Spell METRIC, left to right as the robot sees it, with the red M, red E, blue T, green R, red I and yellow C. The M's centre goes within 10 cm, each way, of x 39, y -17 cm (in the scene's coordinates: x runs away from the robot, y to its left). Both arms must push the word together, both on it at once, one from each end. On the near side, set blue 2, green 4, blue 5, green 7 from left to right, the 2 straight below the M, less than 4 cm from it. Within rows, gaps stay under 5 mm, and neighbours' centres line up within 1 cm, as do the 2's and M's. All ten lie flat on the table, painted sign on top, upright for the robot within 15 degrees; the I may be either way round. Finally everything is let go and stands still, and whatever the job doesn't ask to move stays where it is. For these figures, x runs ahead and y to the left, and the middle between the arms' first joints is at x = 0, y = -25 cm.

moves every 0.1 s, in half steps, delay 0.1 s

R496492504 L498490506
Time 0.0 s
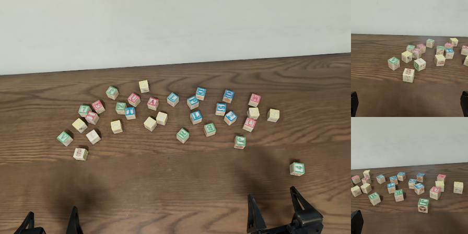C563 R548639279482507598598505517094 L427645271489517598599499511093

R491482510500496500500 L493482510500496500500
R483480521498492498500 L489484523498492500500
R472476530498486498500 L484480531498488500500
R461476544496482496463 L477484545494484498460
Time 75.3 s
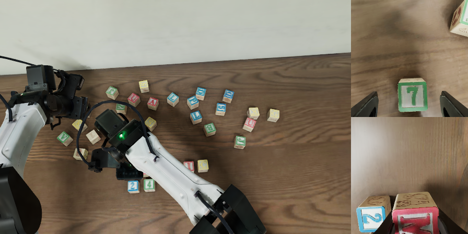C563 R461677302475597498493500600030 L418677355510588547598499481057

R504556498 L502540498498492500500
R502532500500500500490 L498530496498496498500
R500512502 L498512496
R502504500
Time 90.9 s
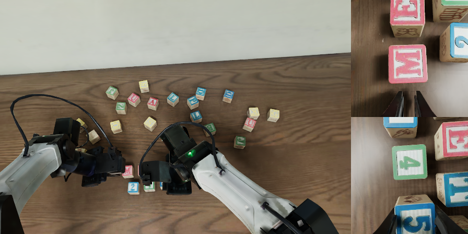C563 R488680292460591496495502600030 L453683301556583500504498400012

R501534480 L502496502
R503524480 L502498502
R507524478496496498490
R507524476494496496514
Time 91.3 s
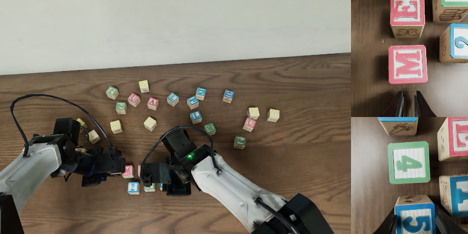C563 R487683293458591496494501600030 L453683301556583500504498400012

R507524476494496496512
R507524478496496496509
R505514482
R503508486
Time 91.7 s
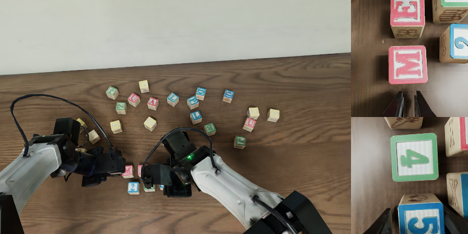C563 R488685292459591495494503600042 L453683301557583500504498400012

R501506488
R494478500506496502500
R485450509510496507500
R485432511510496507500
R481410517512496507500
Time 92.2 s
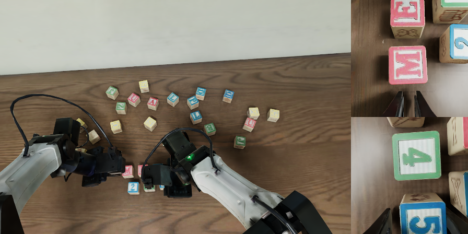C563 R488685291460591494494504600042 L453683301557582500504498400012

R483388519516498509500
R485374519517498511500
R528374542515498515469
R570380568515500519469
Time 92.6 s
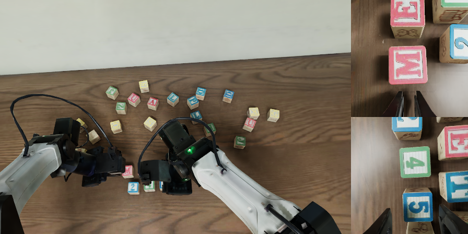C563 R488674292460591493494505600034 L453683301557582500504498400012

R616418581511500523485
R636452580508496527500
R640492544504490528500
R637520518502488530500
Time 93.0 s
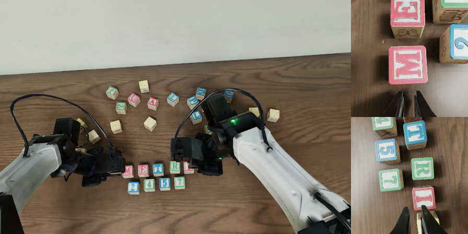C563 R509666303453588495501506600011 L453683301557582500504498400012

R596542502503486524500
R557556491505484518500
R515560487505484512500
R499560488505488510500
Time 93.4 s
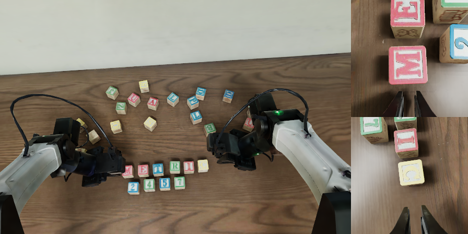C563 R527671306446584495500506600011 L453683301557582500504498400012

R499562486502494506500
R499560484498496504500
R496538492500496504500
R492518500504496504500
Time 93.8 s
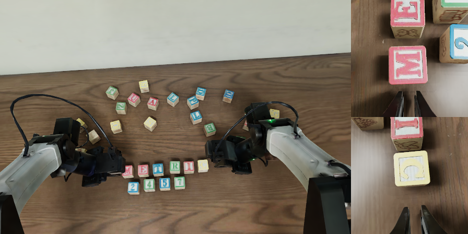C563 R526682306444583494495503600011 L453683301557582500504498400012

R492504502506498504500
R494500496
R496500492
R497500490
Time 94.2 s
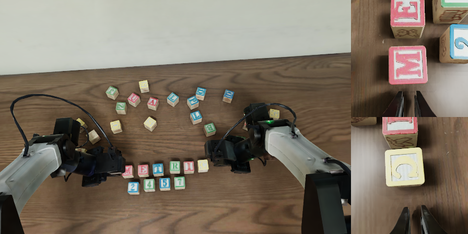C563 R526683307444583496494501600011 L453683301557582500504498400012

R497500490
R497500490
R497500490
R496498492
R498496496
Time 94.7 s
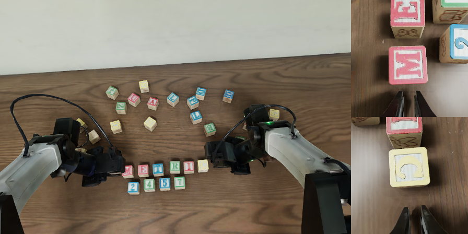C563 R526684306443582495494502600011 L453683301557582500504498400012

R498494500
R498494502
R500494502
R500494502
R500494502
R500494502
R500494502
R498494502
R498494500
R484488499504498498500 L506500496500498498500
R468482496 L512500493
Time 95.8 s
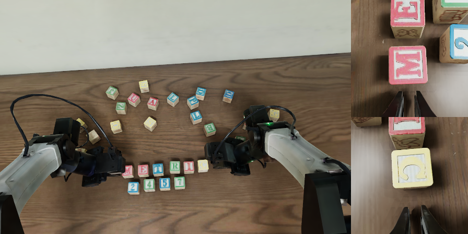C563 R525684306443582495494502600011 L453683301557582501504498400012

R460480496 L525498491
R462480498 L533492492
R468484500 L540490496
R470488500502506498500 L540488496
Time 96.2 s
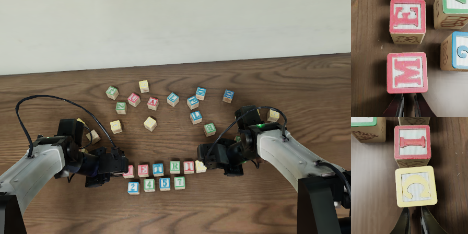C563 R520683305442582495491501600011 L456684301557582501505497400012

R470488498 L538490496
R470488498 L538490496
R470486500 L536490496
R472488502 L534492496
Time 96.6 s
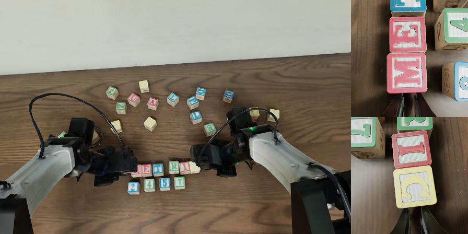C563 R515684305442581495492500600011 L462684302557582501505497400012

R478488503 L528492496
R482488505502504496500 L522492493
R484488505 L518492493
R484486503 L516492493
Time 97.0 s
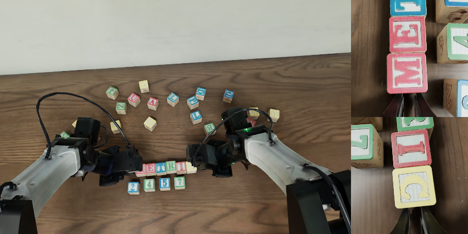C563 R513684305443582496494501600011 L464684302557582501507497400012

R510484507 L490490493
R537484512 L464490496504504498500
R544476501 L434478494506504498500
R542466494504500500500 L410468495508504498500
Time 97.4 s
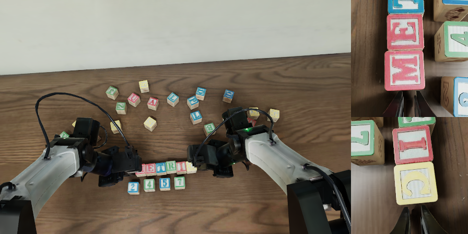C563 R515684305444582495494502600011 L462684301557582500507495400012

R521464477506500500500 L435470478512504501500
R508466462508498500500 L472476464516508501500
R481482451 L499488444512508501500
R453496445 L510504436506508500500
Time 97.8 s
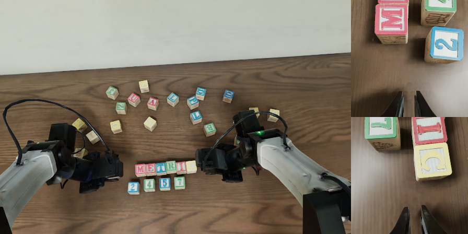C563 R519681300444583496494501600011 L452681296557582502509496400012

R437514452496500498500 L523508453502506500500
R434528462488504495500 L534506472
R457516489492508498500 L529504490
R476508499494508498500 L514504497
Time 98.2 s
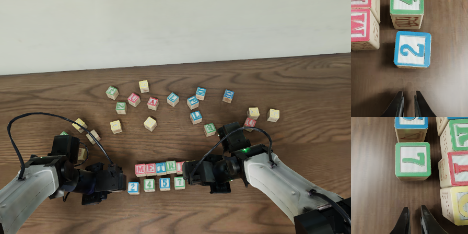C563 R509682294442582496490498599011 L456683290557582501506498400012

R494510500492508498500 L504502498
R496510500494506498500
R498510500496504498500 L502502496
R498510498 L502502496
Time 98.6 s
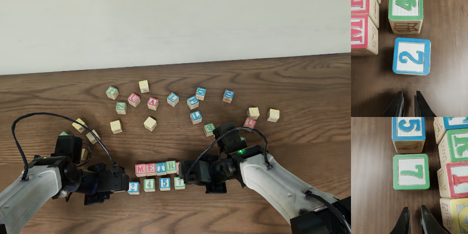C563 R507682294442581496493499600011 L456683290557582502506498400012

R498510498496502496500 L502502496
R498510496494502496500 L502502496
R498510496494502496500 L502502496
R498510498496502496500 L502502496
R498510498 L502502496
R498510496496502496500 L502502494
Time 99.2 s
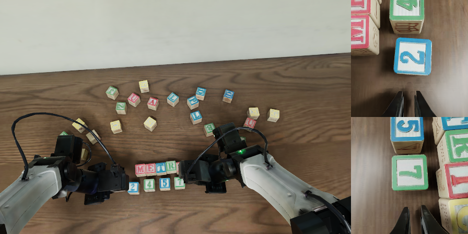C563 R507682294442581497493499600011 L456683290557582502506498400012

R498510498496502496500 L502500496
R498510496494502496500 L502500496
R498510498496502496500
R484506505496502496500 L514498505500502502500
R469502514498504494500 L527496514502504502500
R461502514498504494500 L531496510
R461498520502504496500 L528498506
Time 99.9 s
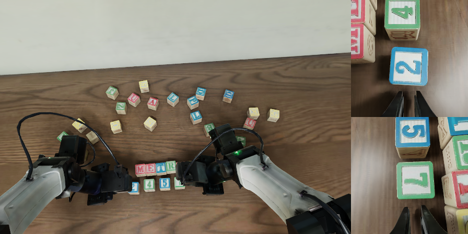C563 R505682293442582495492501600011 L459683289557582500504498400011

R465498520502506496500 L524498501
R467500520502506496500 L524500495498498502500
R467500520502506496500 L522500493
R467498520502506496500 L520498499
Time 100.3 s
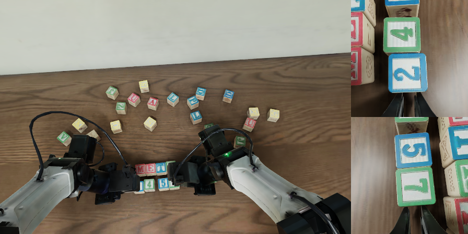C563 R500682293442582495492501600011 L464684290557582500503498400011

R473498518502504496500 L514498499
R473496518 L512496499
R477496519500502500500 L511498515500500502500
R479494519500500500500 L510500531498502502500
